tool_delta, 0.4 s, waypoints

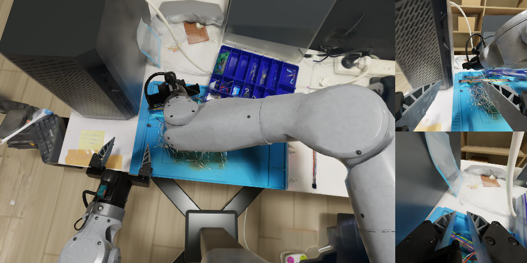R -75 691 346, -19 63 75, 97 0 25, 21. L -158 608 134, 15 27 95, 99 -1 -16, 83. Camera 743, 1 96 27, 100 -1 0

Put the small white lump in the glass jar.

R502501571500500499501 L500500500
